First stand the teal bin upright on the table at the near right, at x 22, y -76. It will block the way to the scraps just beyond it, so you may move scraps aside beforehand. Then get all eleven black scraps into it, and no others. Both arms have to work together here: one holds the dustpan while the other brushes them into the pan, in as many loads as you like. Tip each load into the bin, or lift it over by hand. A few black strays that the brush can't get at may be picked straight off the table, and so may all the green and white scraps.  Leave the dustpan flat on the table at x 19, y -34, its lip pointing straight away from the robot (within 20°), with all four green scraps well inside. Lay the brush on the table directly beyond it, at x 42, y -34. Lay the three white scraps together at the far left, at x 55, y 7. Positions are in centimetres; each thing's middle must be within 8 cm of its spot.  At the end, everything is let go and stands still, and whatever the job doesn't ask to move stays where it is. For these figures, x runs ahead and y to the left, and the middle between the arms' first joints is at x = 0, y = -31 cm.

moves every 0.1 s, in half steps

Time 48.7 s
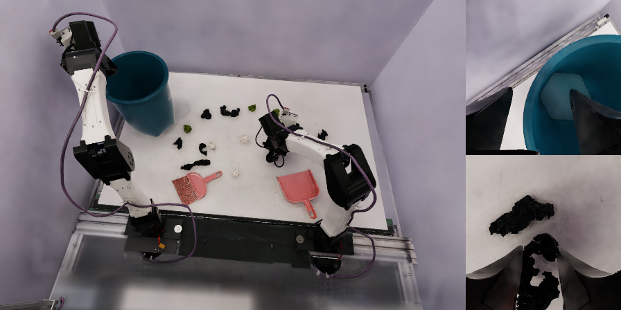C562 R546733383523585547590500456036 L383659407438559551558492581066

R495528482492496501500
R495528482492496501500
R495528482492496501500
R495528482492496501500
R495528482490496501500
R497526482492496501500
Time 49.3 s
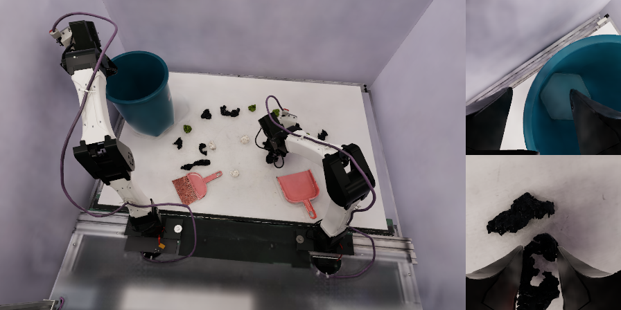C562 R546735382523586546590499457036 L383659407438559551558492581066

R495516488494498502500
R497508490
R496504494
R496504494
R496504494
R496504494
R496504494
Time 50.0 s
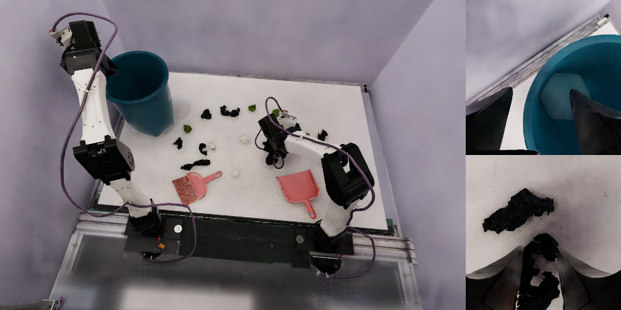C562 R546736382523586545590498457036 L383659407438559551558492581066

R498504494
R498502496
hold
hold
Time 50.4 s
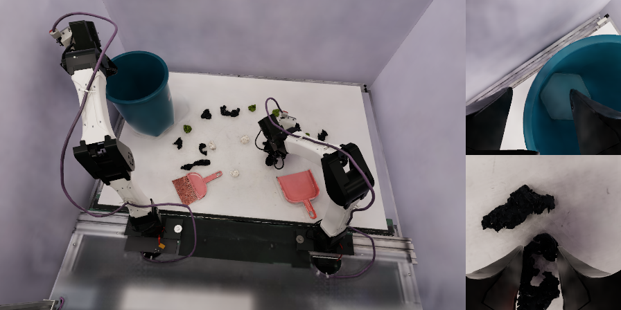C562 R546736381522587544590499457036 L383659407438559551558492581066

hold
R500496500500500500521 L504502496
R500496500500500500521 L507506491
R500494500500500500516 L516514479
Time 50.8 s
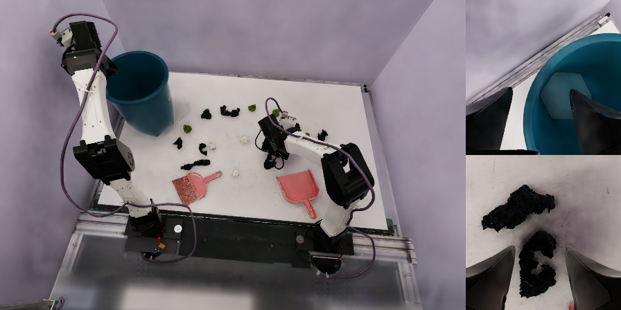C562 R546736381522587544590499457056 L383661407438560550558493581066

R500492500 L526516468
R500484500 L527516464
R500476500 L528510468510498503500
R500456498500496500500 L521524482512498505500
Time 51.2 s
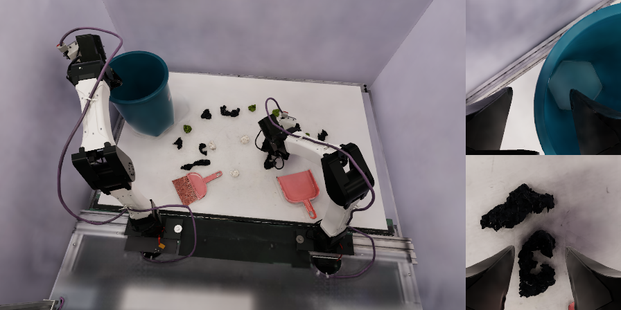C562 R546737380522587543590498457056 L386667400439563548559496581066

R500436498502494500500 L514538497512498505500
R502418496506482502519 L505548508510498505500
R502404496512472503519 L501548514510496505500
R505402488514458501514 L499528516512496505500
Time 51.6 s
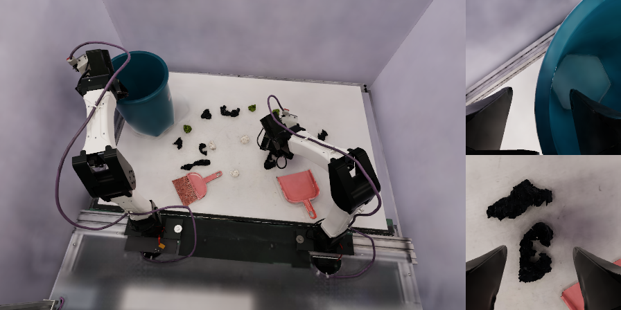C562 R545729379518587546593500463075 L387678398439564547559496581066

R512416477514448499500 L501510514514496505500
R518422468512442495500 L501494510514498505500
R516418469512438495500 L503496508508498503500
R514402477514440495500 L502498506506498504460
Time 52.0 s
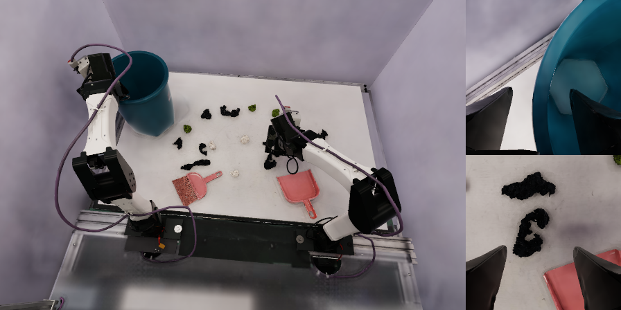C562 R545717374505584554599503486075 L387678399438561550558494581061

R514396477514440495500 L502498504504498502460
R512420477509450493500 L504498504504498502460
R512424475506452494500 L504500502502498502472
R510424479506456494500 L504500500502498502476
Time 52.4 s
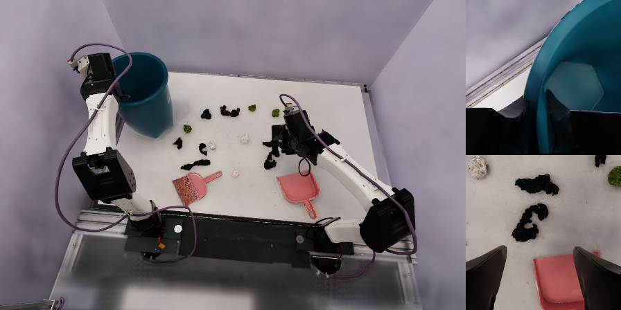C562 R546707370494582557600502508075 L387678400438560550558492581010

R509416483508458495500 L504502498500498502490
R505422492512468499500 L504502498500498502491
R505428492512470499500 L504502498500498502491
R505438492510474499500 L504502498
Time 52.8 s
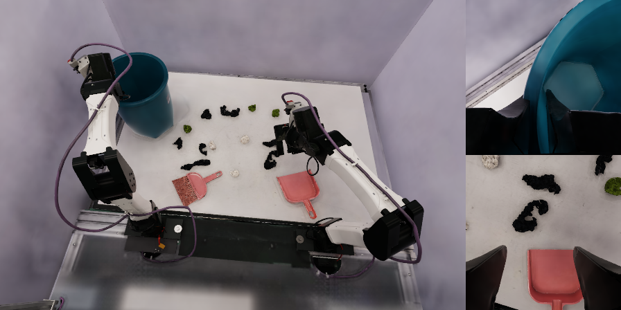C562 R546700367487581557598501522075 L387678400438560550558493581010

R506440496510476499500 L504502498
R504440498510480499500
R504442498512482501500
R504448500510484501500
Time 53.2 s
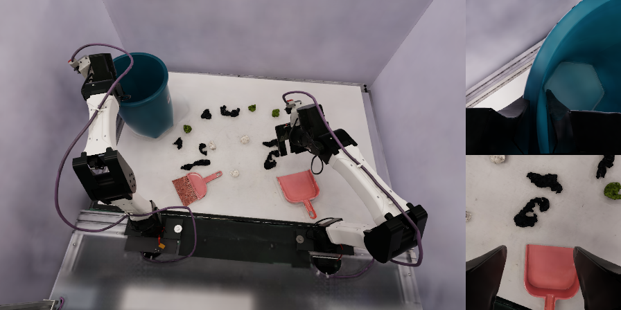C562 R546696365483581556596500529075 L387677400437559550558493581010

R504454500510484501500
R504464504510488501500
R500474506510490501500
R500474506510492501500
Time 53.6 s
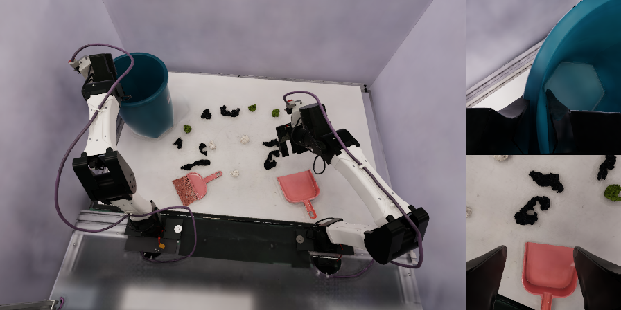C562 R547695365481581555595500533075 L387677399437559550558493581010

R502478506510494501500
R503480508510494501500
R503480508510496501500
R503482508510496501500
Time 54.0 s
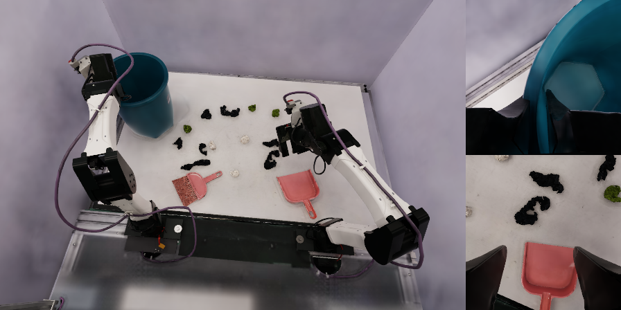C562 R546695365480581556594500533075 L387677399437559550558493581010

R503482508510496501500
R503482508510496501500
R503482508508496501500
R503482508508496501500
R503484508508496501500
R503484508508496501500
R503484508508496501500
R503484508508496501500
R503484508508496501500
R502484506508496501500
R500486504506496502500
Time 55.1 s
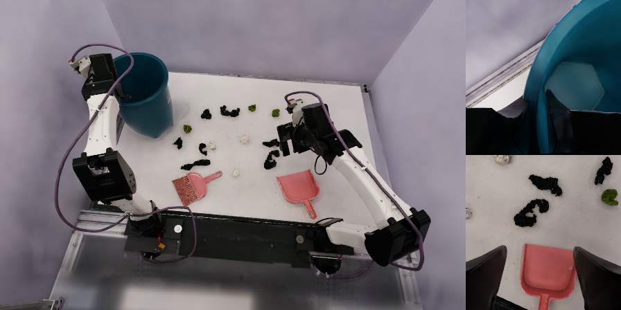C562 R547693365479579558594500534075 L387677399437559550558493581010

R498492502
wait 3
R498488504
R496478504502500500500 L500500502
R493448509506500502500 L500498502
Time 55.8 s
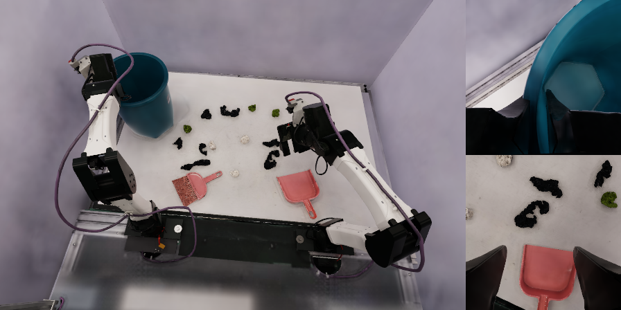C562 R547692365478578558594500535075 L387677399437559550558493581010

R489418511508498503500 L500496502
R489420511508498503500 L500496502
R489420509506500502500 L500494502
R490430503500500500500 L500490502
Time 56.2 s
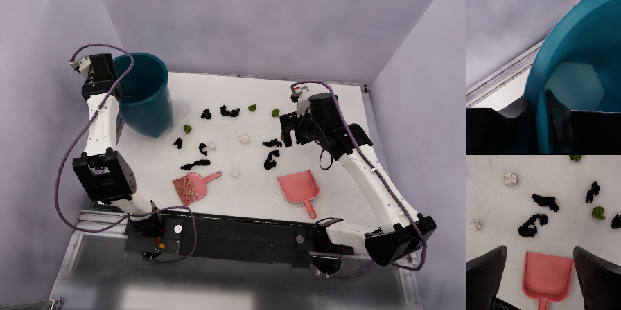C562 R545679369476573564594500535075 L387677399437559550558493581010

R488430501498502500500 L500488502
R486418503500508502500 L500486502
R488418499498514504500 L500484502
R492442497496514502500 L500482502
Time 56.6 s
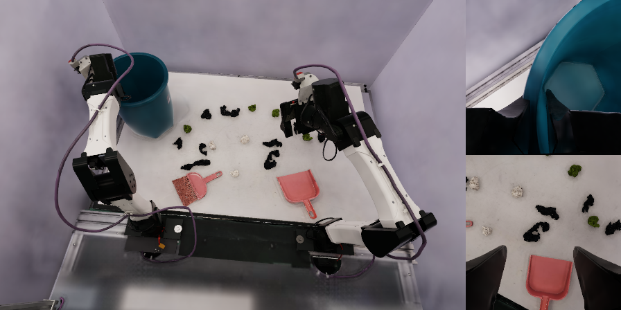C562 R542665370474570567594501535075 L387677399437559550558493581010

R496446498494522504500 L500480502
R498448496492528505500 L500476502
R494434500495534508500 L500474502
R494424502497538510500 L500470502
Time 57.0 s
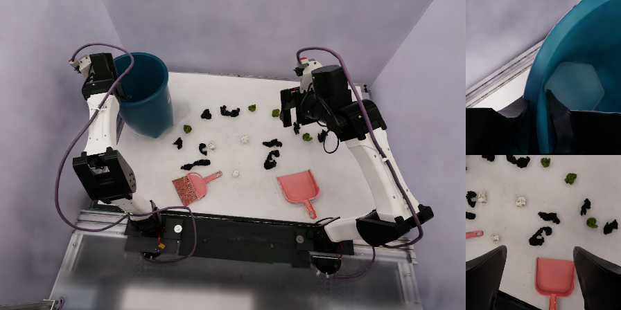C562 R541654372478568570596504527075 L387677400437560549558494581010

R500432500497538508500 L500468500
R504442498494538506500 L500464500
R508468495492532505500 L500462498
R509488493490526501500 L500458498
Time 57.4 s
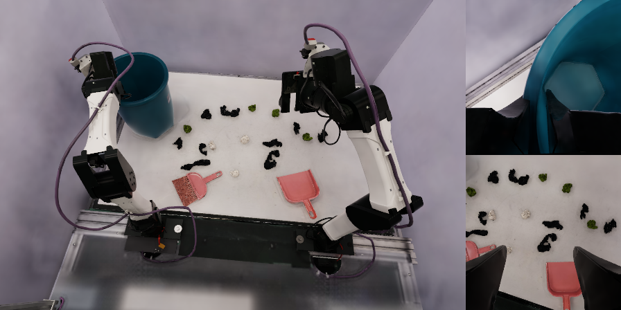C562 R539642374483565574599508515075 L388677400437560549557494582010

R511510493490518499500 L498450498
R509518493492514499500 L498444498
R506524496496510498500 L498432498506500502491
R504526496496508498500 L498422500508500501491
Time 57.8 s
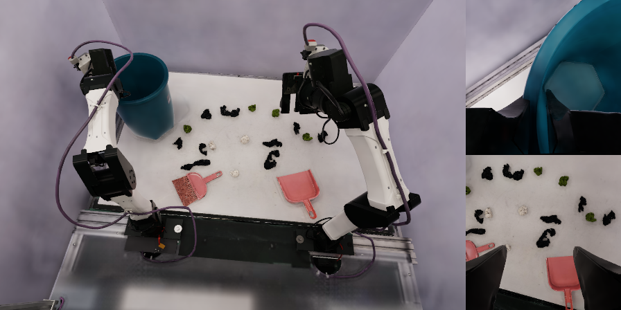C562 R541646373487569571599507511075 L388676399437562547557497582010

R502512498500508500500 L498410502510500501491
R500494500504508504500 L496404504514500503491
R500488500506508504500 L496402504514500503491
R502490498504506504500 L496404500514500503491
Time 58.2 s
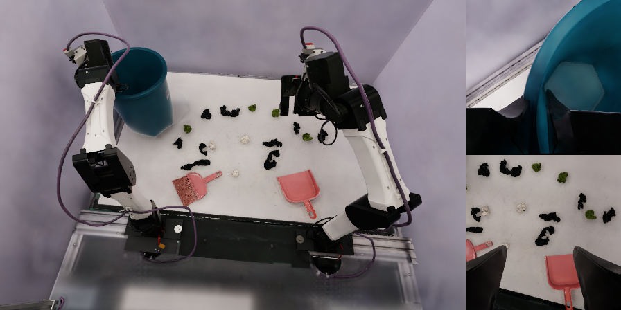C562 R541647373488569571599507510075 L388669400437562547558497582010

R502492498504506504500 L500406502512502501491
R502492498502506504500 L504410502512502501491
R502494498502506502500 L522414502512508501491
R500494498502506502500 L540420503512512501491
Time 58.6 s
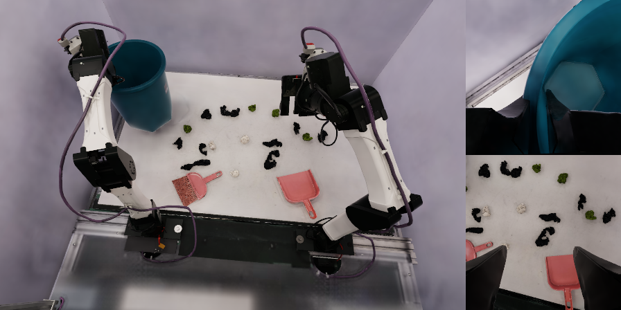C562 R541647373488569571599507510075 L389662401438562548559497581010

R500494498502506502500 L567426505512520501491
R500494498502506502500 L581430510512524499491
R502494500502506502500 L565436509512518499491
R500494500502506502500 L567440507512520499491
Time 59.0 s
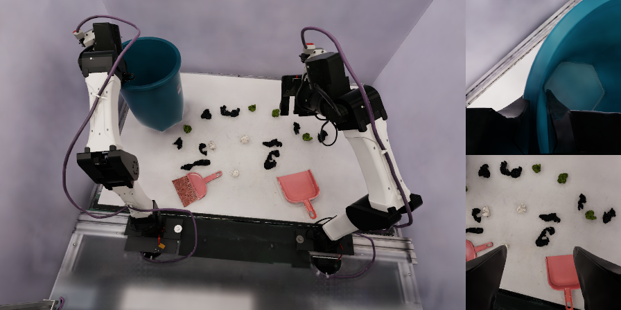C562 R541647373488569571599507510075 L401658402444562554568498574010

R502494500502506502500 L569442505514520499491
R502494500 L558446503514518499491
R502494498 L570446500516520499491
R500494498 L572442498518522497491
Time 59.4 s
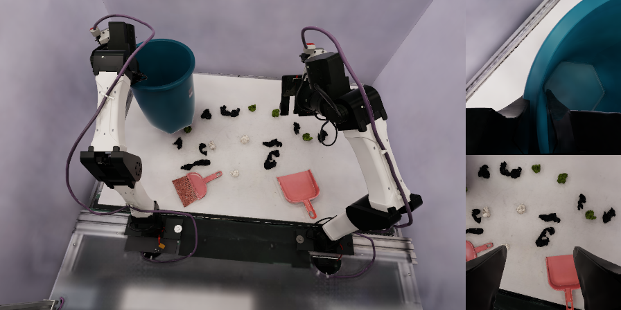C562 R541647373488569572599507509075 L412658404449564558575499566010

R500494498 L558442497518518497491
R502494498 L568442493518520497491
R502494500 L573440488518522497491
R502494500 L561440485518520495491
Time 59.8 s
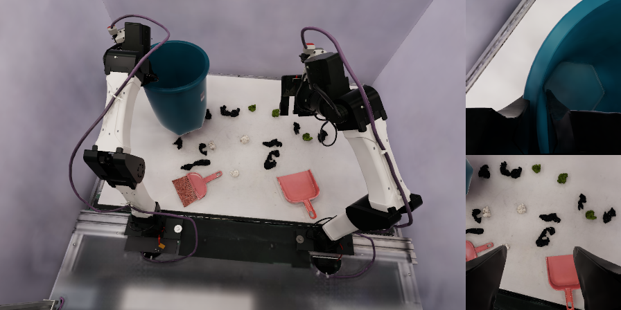C562 R541647373488569572599507509075 L424658405456564563582499558010

R502494500 L571440480518522495491
R502494500 L570440474518522495491
R502494500 L558440473520520494491
R502494500 L568440468519522492491
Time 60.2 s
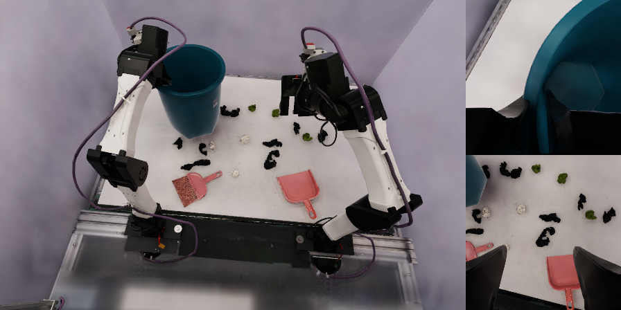C562 R541647373489569572599507509075 L436659404463564567588500548010

R502494500 L570438466519524492491
R502494498 L554434474521518490491
R502494498 L564438471519522490491
R500496498 L568440466519524490491
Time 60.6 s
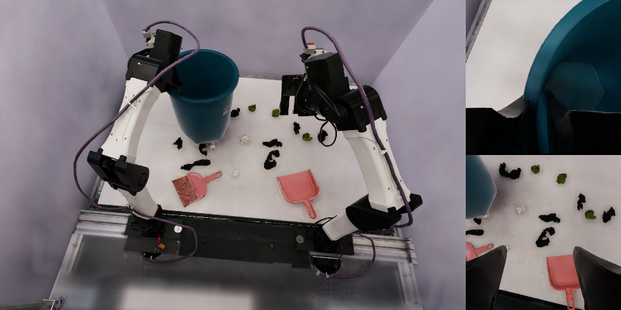C562 R541647373489569572599507508075 L446658401470564570592500539010

R500496498 L552442470519518490491
R500496498 L561444465519522488491
R502496500 L563442465519524486491
R502496500 L550442472521518486491
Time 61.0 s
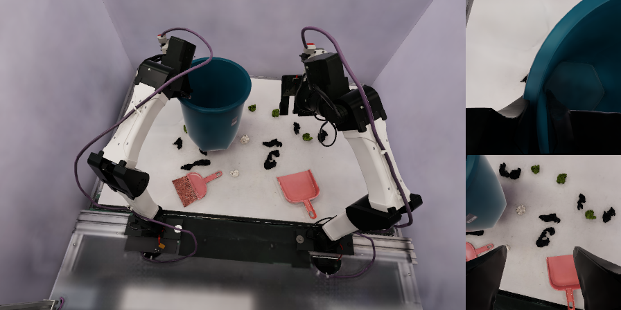C562 R541647373489569572599507508075 L456660396478565572596502528010

R502496500 L562444467521522486491
R502496500 L565450465521524484491
R502496498 L552448472521520484491
R502496500 L558450467521522482491
